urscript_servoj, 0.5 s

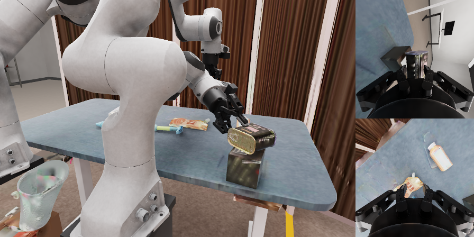R joints 3 22 -3 -105 2 127 -13, 639 -247 191, 0 0 -100, -54 -84 0, 48. L joints -33 45 -30 -95 -63 138 -13, 280 -447 143, -50 -71 -49, -27 -41 87, 52. Camera -355 -527 393, 86 38 -33, 41 -91 0
servoj([0.0513, 0.3856, -0.0573, -1.8301, 0.0282, 2.2123, -0.2292]) # right
rq_move(110) # right
servoj([-0.5778, 0.7924, -0.5152, -1.6580, -1.1005, 2.4057, -0.2239]) # left
rq_move(100) # left

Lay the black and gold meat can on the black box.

servoj([-0.5791, 0.8023, -0.5138, -1.6662, -1.1027, 2.4159, -0.2121]) # left
rq_move(218) # left
